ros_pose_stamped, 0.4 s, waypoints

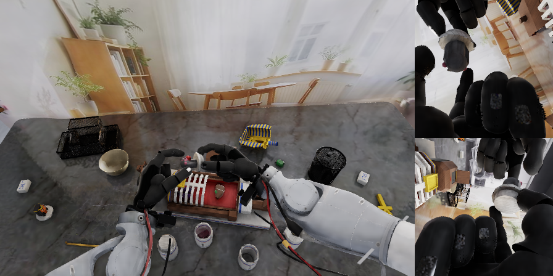R 456 2 209, -18 89 41, -84 -36 41, 32, tips -18 -126 218, -3 -162 200, -6 -114 116, 1 -118 100, 4 -112 83. L 439 41 218, 36 -90 26, 93 31 -21, 47, tips -27 139 199, -17 193 193, -14 134 98, -5 130 90, 3 129 80. Camera 93 -19 711, 66 1 -75, -1 -100 -2
right_pose: {position: {x: 0.4565, y: 0.0020, z: 0.2093}, orientation: {x: -0.328, y: 0.432, z: 0.756, w: 0.366}}
right_gripper: {position: 0.0322}
right_thumb: {thumb_x: -0.0178, thumb_y: -0.1259, thumb_z: 0.2178}
right_index: {index_x: -0.0028, index_y: -0.1619, index_z: 0.2000}
right_middle: {middle_x: -0.0060, middle_y: -0.1144, middle_z: 0.1158}
right_ring: {ring_x: 0.0011, ring_y: -0.1177, ring_z: 0.0998}
right_little: {little_x: 0.0040, little_y: -0.1124, little_z: 0.0830}
left_pose: {position: {x: 0.4388, y: 0.0414, z: 0.2184}, orientation: {x: 0.284, y: 0.540, z: -0.514, w: 0.604}}
left_gripper: {position: 0.0475}
left_thumb: {thumb_x: -0.0272, thumb_y: 0.1388, thumb_z: 0.1992}
left_index: {index_x: -0.0167, index_y: 0.1928, index_z: 0.1928}
left_middle: {middle_x: -0.0136, middle_y: 0.1342, middle_z: 0.0980}
left_ring: {ring_x: -0.0049, ring_y: 0.1296, ring_z: 0.0904}
left_little: {little_x: 0.0031, little_y: 0.1285, little_z: 0.0801}

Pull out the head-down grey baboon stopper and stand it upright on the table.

right_pose: {position: {x: 0.4566, y: 0.0021, z: 0.2094}, orientation: {x: -0.328, y: 0.432, z: 0.756, w: 0.366}}
right_gripper: {position: 0.0000}
right_thumb: {thumb_x: -0.0180, thumb_y: -0.1261, thumb_z: 0.2178}
right_index: {index_x: -0.0030, index_y: -0.1623, index_z: 0.2003}
right_middle: {middle_x: -0.0059, middle_y: -0.1144, middle_z: 0.1160}
right_little: {little_x: 0.0039, little_y: -0.1125, little_z: 0.0829}
left_pose: {position: {x: 0.4434, y: 0.0261, z: 0.2171}, orientation: {x: 0.286, y: 0.539, z: -0.514, w: 0.603}}
left_gripper: {position: 0.0498}
left_thumb: {thumb_x: -0.0269, thumb_y: 0.1390, thumb_z: 0.1991}
left_index: {index_x: -0.0165, index_y: 0.1925, index_z: 0.1927}
left_middle: {middle_x: -0.0135, middle_y: 0.1342, middle_z: 0.0981}
